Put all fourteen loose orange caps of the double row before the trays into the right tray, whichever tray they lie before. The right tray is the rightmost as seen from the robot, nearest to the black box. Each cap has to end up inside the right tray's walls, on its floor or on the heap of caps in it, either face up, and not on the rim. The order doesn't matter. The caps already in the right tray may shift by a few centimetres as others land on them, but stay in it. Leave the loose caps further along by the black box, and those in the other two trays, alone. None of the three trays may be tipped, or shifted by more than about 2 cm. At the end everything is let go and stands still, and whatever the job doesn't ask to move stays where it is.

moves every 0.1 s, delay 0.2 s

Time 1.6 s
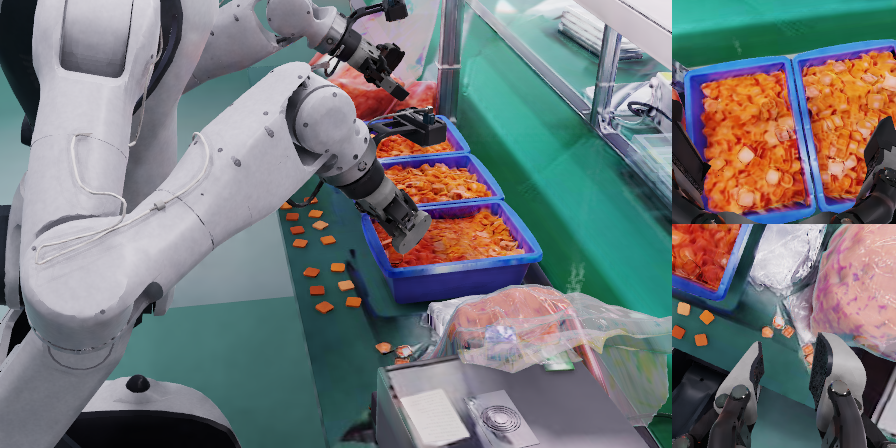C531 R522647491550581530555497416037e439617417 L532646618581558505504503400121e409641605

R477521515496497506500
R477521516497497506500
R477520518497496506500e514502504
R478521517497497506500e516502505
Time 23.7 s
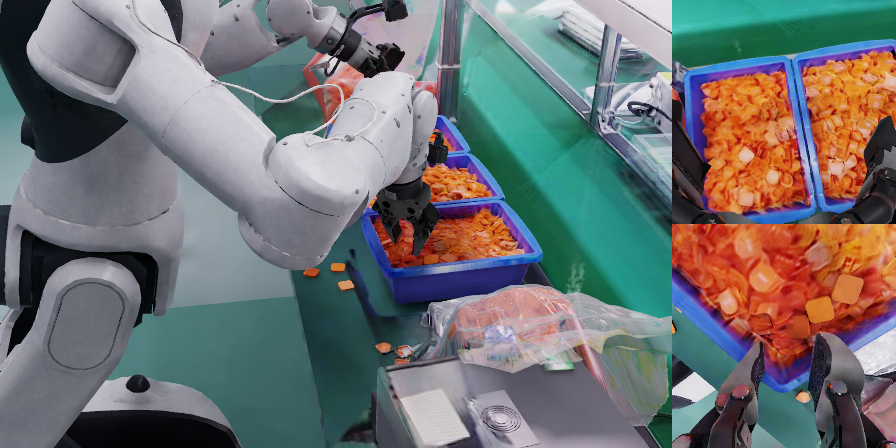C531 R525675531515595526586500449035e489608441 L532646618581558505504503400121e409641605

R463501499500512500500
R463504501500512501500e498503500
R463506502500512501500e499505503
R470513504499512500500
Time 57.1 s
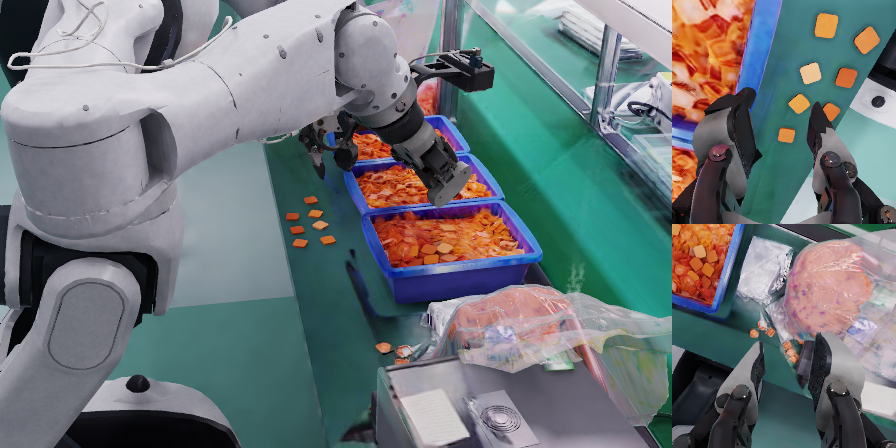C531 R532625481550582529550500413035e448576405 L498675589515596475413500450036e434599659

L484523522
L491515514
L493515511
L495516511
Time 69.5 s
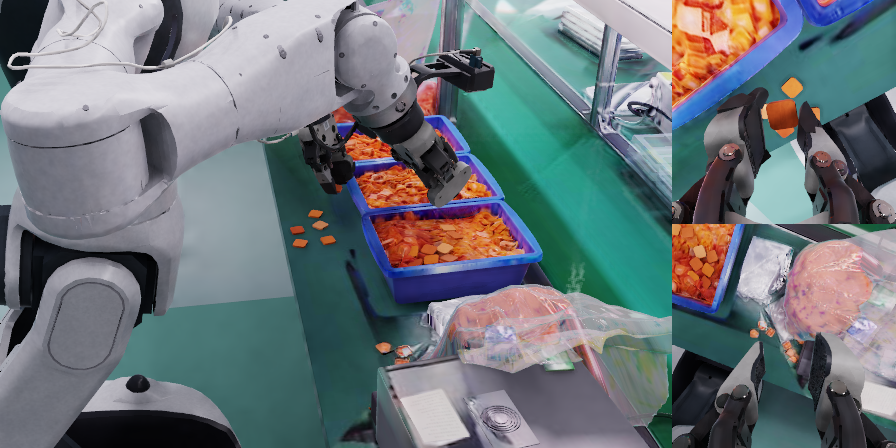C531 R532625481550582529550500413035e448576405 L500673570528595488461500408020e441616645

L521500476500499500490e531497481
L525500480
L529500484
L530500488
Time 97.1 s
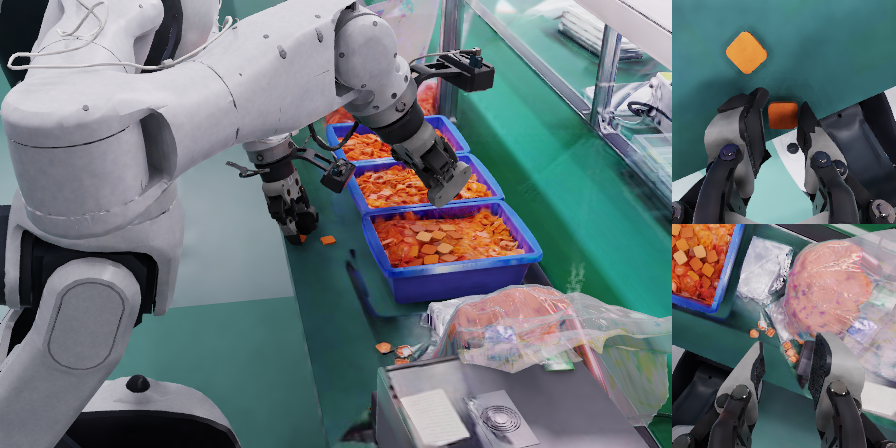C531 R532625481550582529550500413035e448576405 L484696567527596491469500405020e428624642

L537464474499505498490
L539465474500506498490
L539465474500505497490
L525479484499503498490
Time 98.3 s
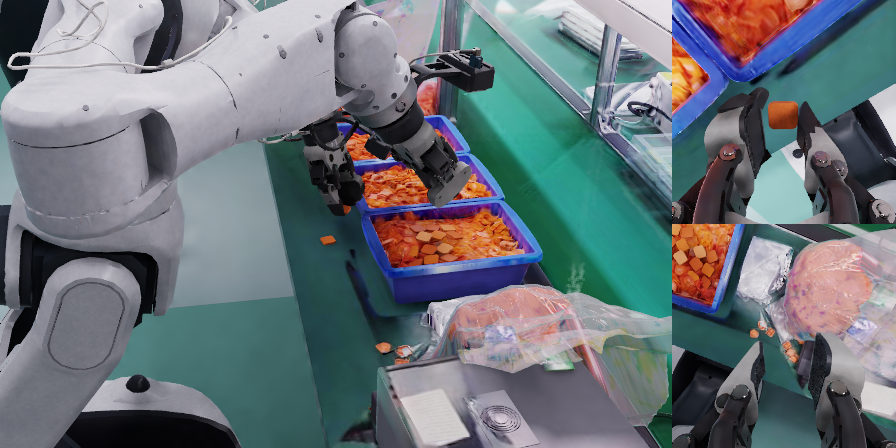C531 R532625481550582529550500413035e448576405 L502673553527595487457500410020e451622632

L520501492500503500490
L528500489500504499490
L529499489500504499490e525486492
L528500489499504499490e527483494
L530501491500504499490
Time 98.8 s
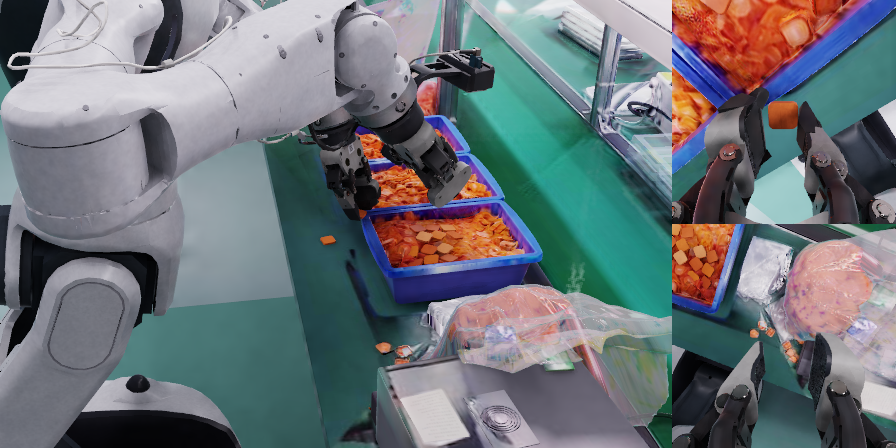C531 R532625481550582529550500413035e448576405 L510674550526595486453500412020e455622628

L527504491501504500490
L527506490500504499490
L523508491499504499490
L519511492500503500490e514491491
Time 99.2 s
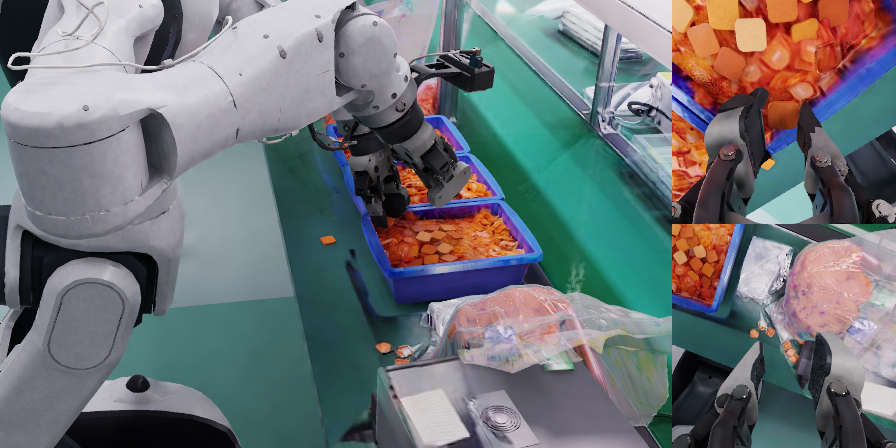C531 R532625481550582529550500413035e448576405 L521676546526595484447500415020e463617624

L511506495500502500518e512489497
L504500500501501499518
L493491504500503499514
L484483507500506499500
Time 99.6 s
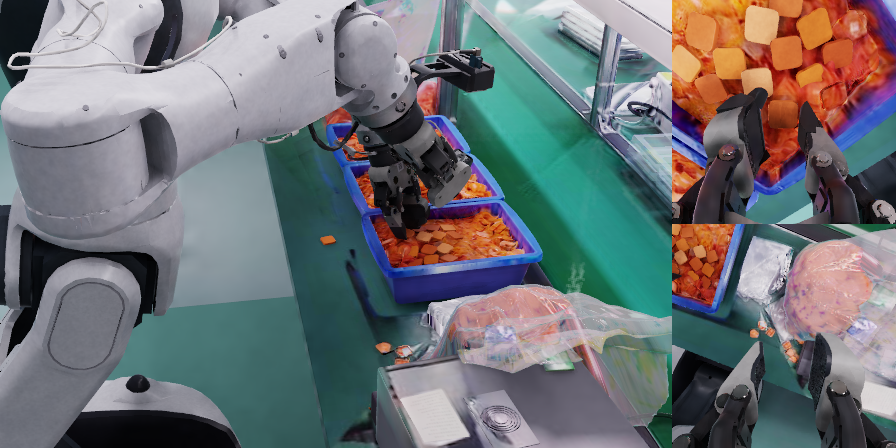C531 R532625481550582529550500413035e448576405 L527679544526595482444500417027e467615621

L476487510500507500500
L471495511499508500500e490490526
L467501512499508500500e488491527
L467501513500507499500
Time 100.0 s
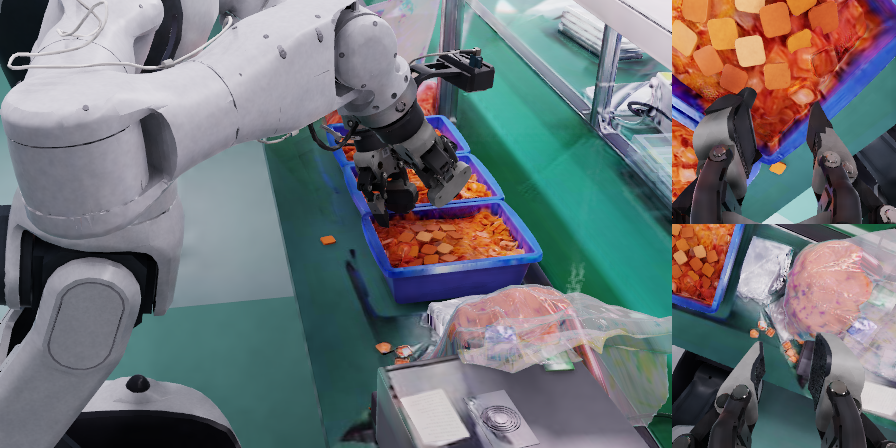C531 R532625481550582529550500413035e448576405 L520674547525595480437500422035e464613628

L467503513500507499500
L467506514500507500500
L471511518500507500500
L475515520500507500500
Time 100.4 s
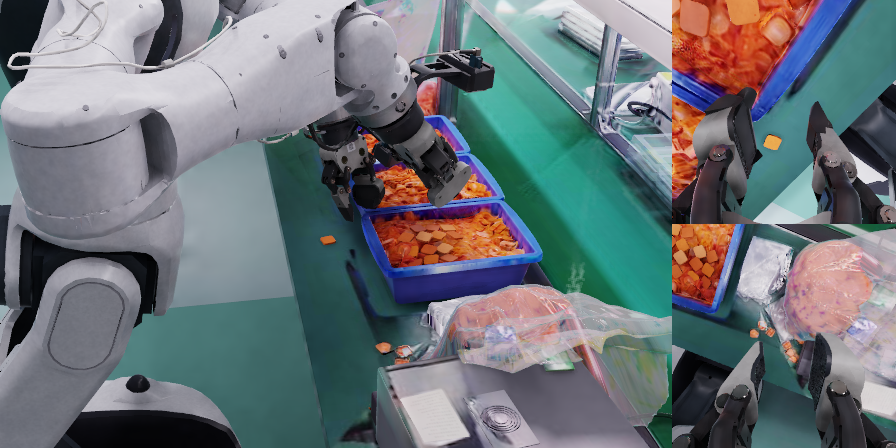C531 R532625481550582529550500413035e448576405 L507675552524594477429500429035e458611638

L481522523500507501500
L487524523500507500500
L494516516501503500500
L495515512500503501500
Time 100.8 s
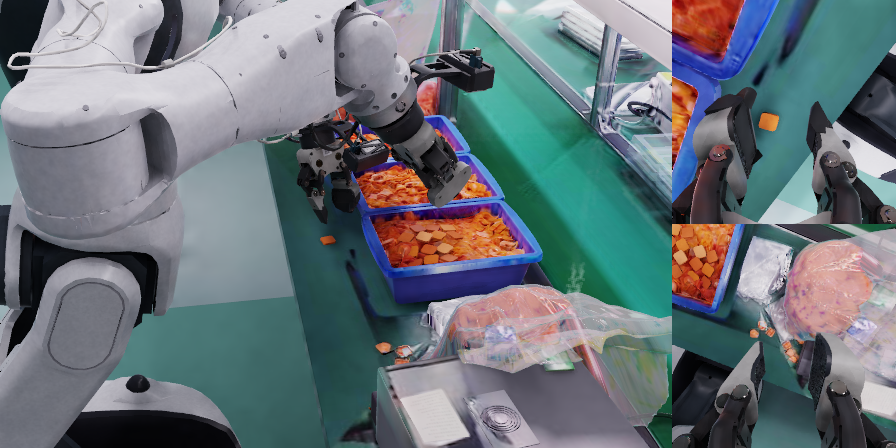C531 R532625481550582529550500413035e448576405 L498681560522594473422500438035e450609646

L497516512499505500500
L496519516501503500500
L497511509
L497509505
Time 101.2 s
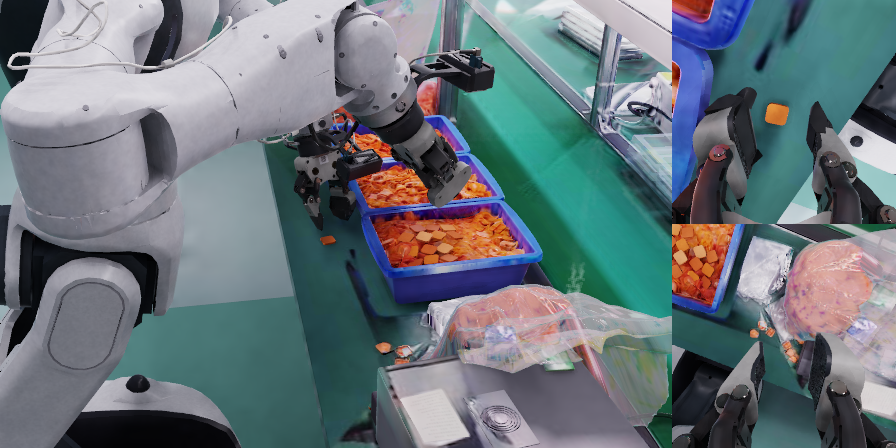C531 R532625481550582529550500413035e448576405 L497687566520594472418500442035e446608649

L499510505
L498511505
L498509504
L498508503
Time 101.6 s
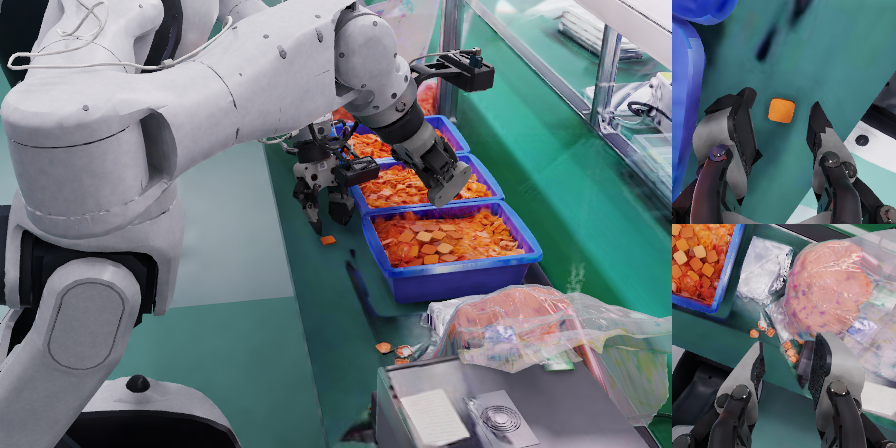C531 R532625481550582529550500413035e448576405 L497691568520594472418501443035e444608650

L498508503
L499507503
L499507503
L499505502
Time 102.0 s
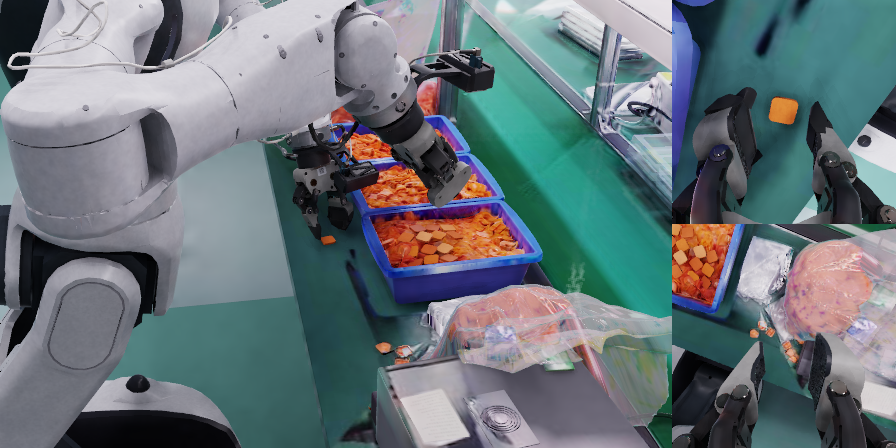C531 R532625481550582529550500413035e448576405 L496694569520594472418501443035e444608650

L498502501
hold
hold
hold
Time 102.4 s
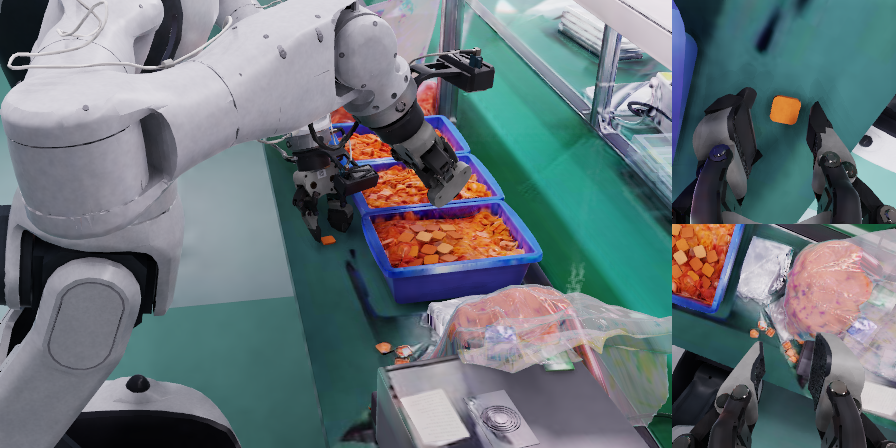C531 R532625481550582529550500413035e448576405 L496696570520594472418501443035e443608650

hold
L499504500
L499508500
L499507500500500501464
L500503499500501501464
L499501499500501500477
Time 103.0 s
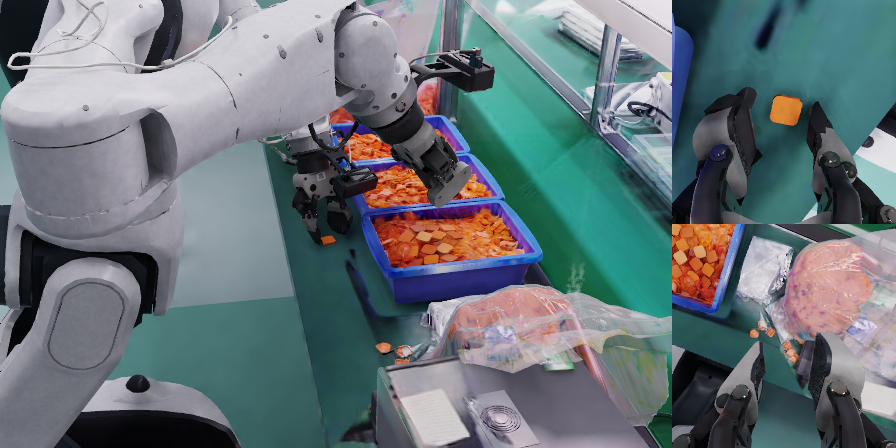C531 R532625481550582529550500413035e448576405 L496697570520594472418501443029e443609650

L499501500500500500481
L498495499500500500481
L497488499500500500481
L501474494500500501490
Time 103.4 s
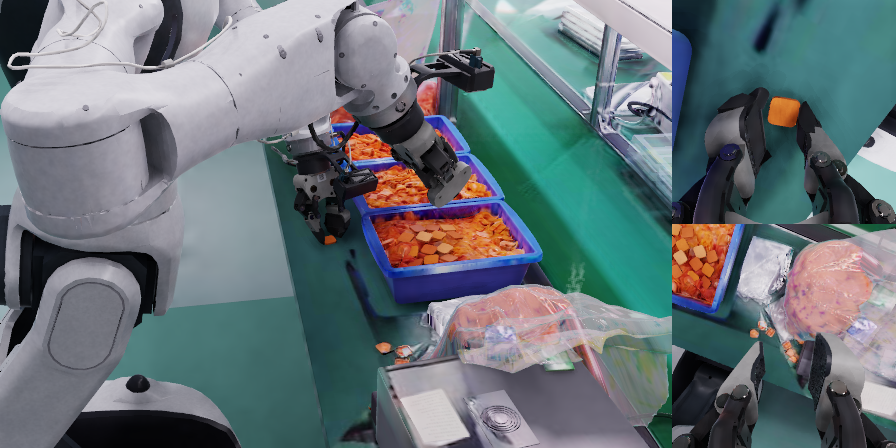C531 R532625481550582529550500413035e448576405 L496697570520594472418500443019e444609650

L506463489501499501490
L514460481
L515463474501501499490
L517465473
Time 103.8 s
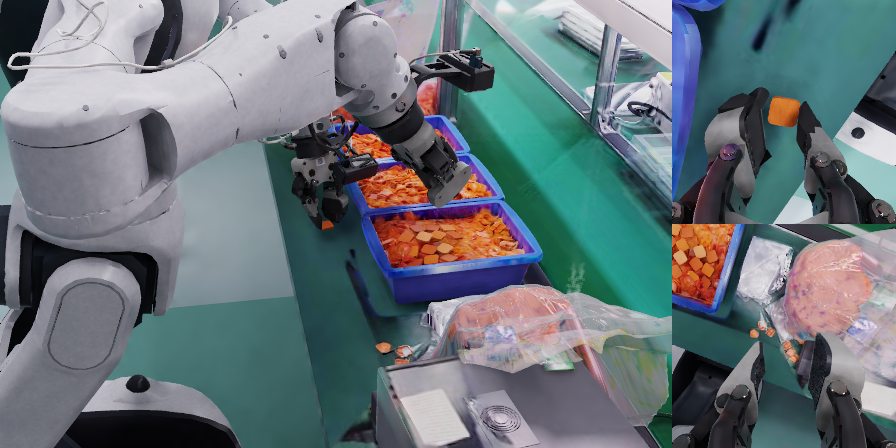C531 R532625481550582529550500413035e448576405 L495687568517595474418499443019e446607650

L518465473501501500490e525502481
L512478484
L507491493
hold
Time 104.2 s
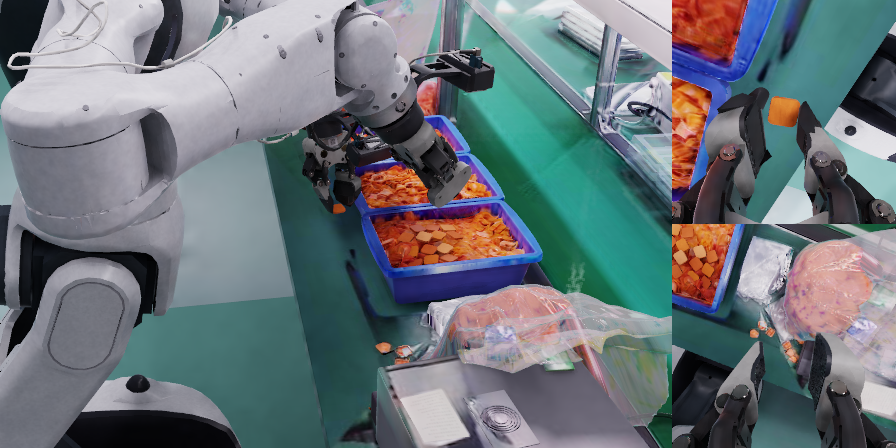C531 R532625481550582529550500413035e448576405 L500675558516596476417500444019e454607644

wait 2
L514500497
L526501494
L534500491
L534500490
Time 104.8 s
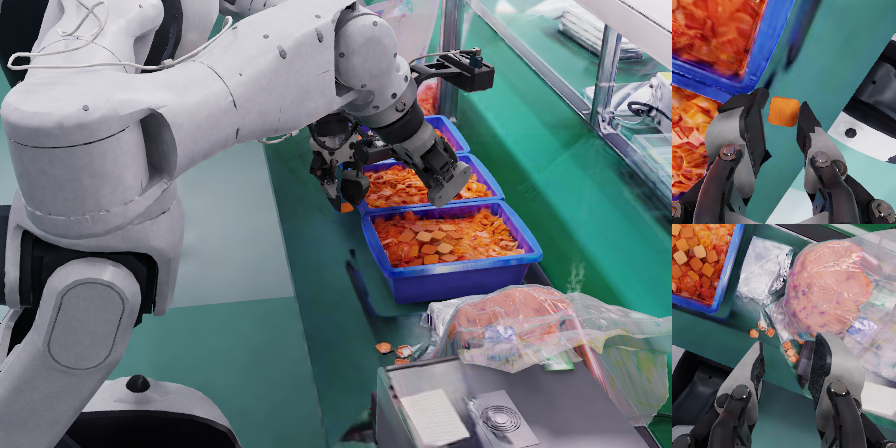C531 R532625481550582529550500413035e448576405 L504674556516596476417500444019e457608641

L535502490
L534504490
L530509492
L526511493
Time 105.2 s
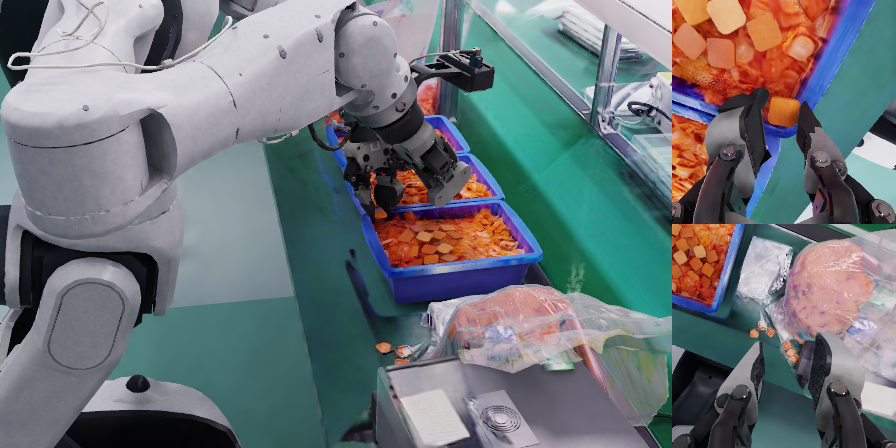C531 R532625481550582529550500413035e448576405 L516675553516596476417500444019e463608635

L514507496500499499518e508496492
L504502498500500499518
L498493502500501500515
L497486504
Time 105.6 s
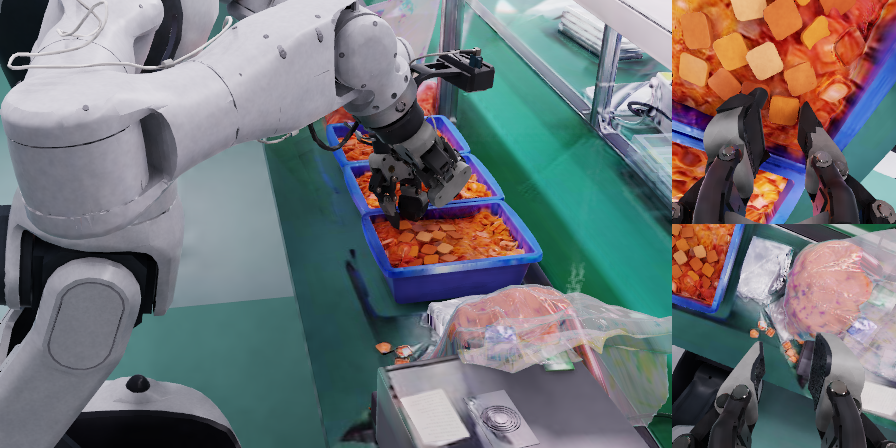C531 R532625481550582529550500413035e448576405 L526678550517595476418500443027e468608629

L497472507
L495461510
L496456511
L495458510
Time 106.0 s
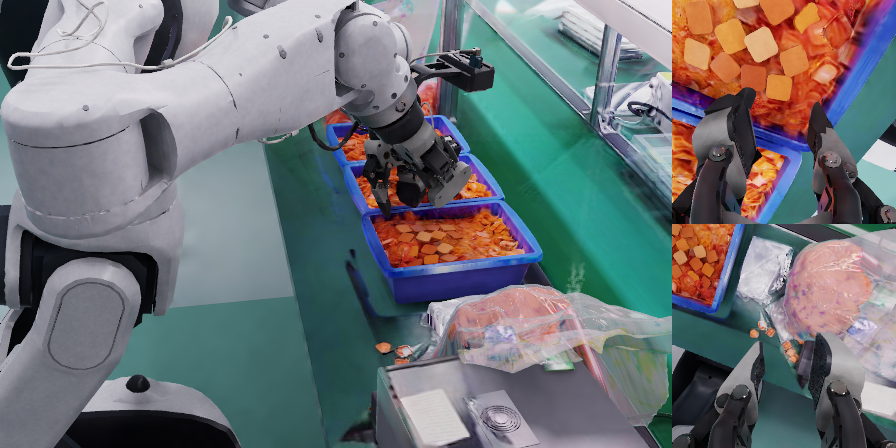C531 R532625481550582529550500413035e448576405 L524671552516596476418499443036e468605632

L498475506e502483510
L501491502e502489505
hold
hold
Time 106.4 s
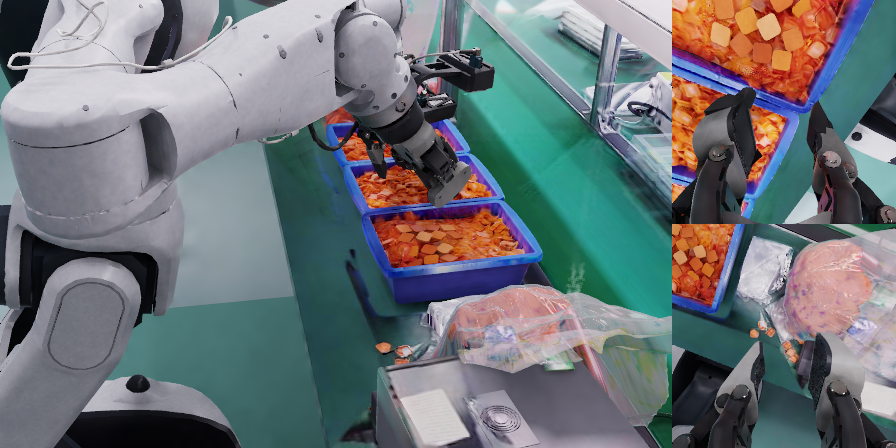C531 R532625481550582529550500413035e448576405 L522658555517595475418500443036e468599637

hold
hold
hold
hold
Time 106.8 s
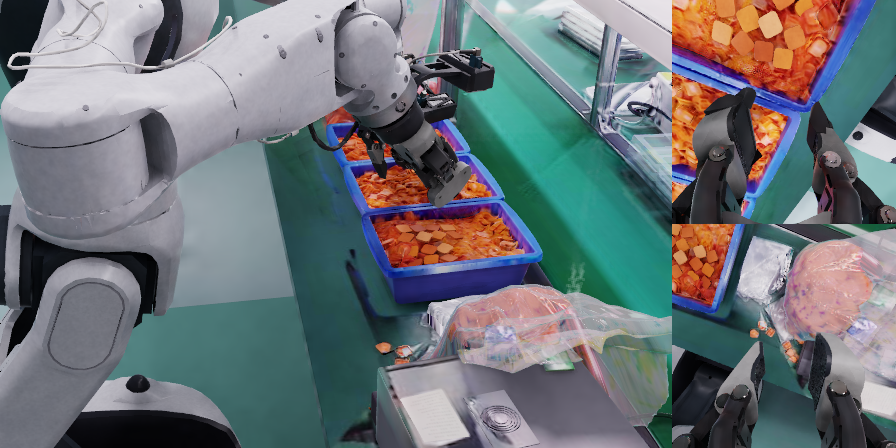C531 R532625481550582529550500413035e448576405 L522658556517595475418500443036e468598637

hold
hold
hold
hold
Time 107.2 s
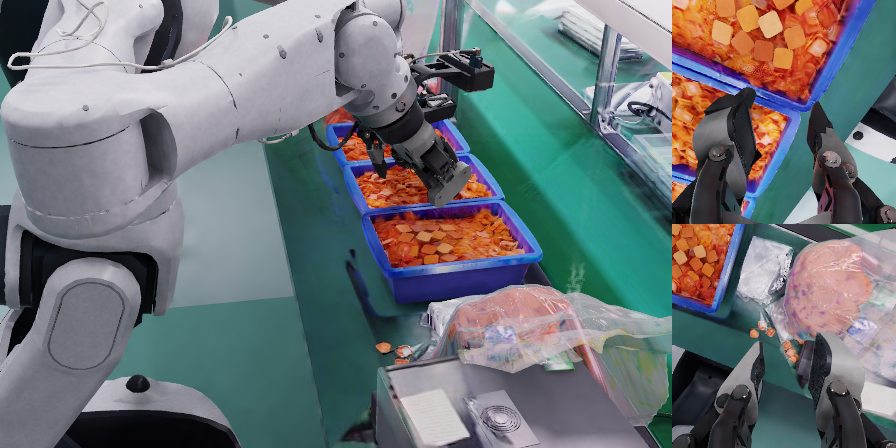C531 R532625481550582529550500413035e448576405 L522658556517595475418500443036e468598637

hold
hold
hold
hold
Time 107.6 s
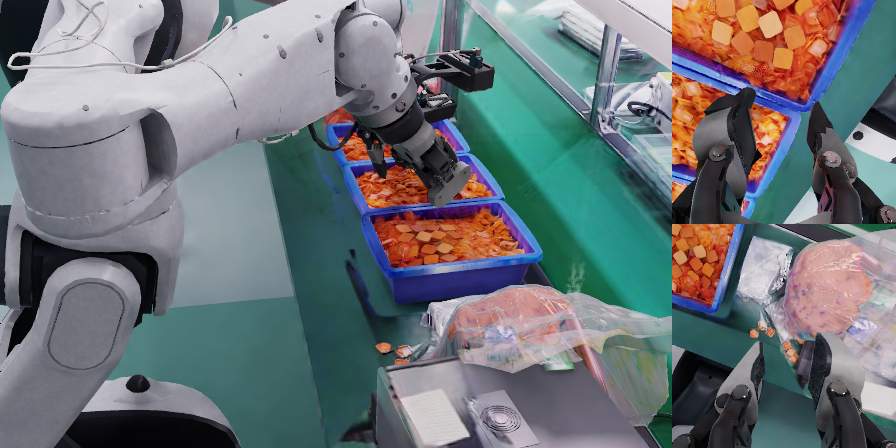C531 R532625481550582529550500413035e448576405 L522658556517595475418500443036e468598637

done
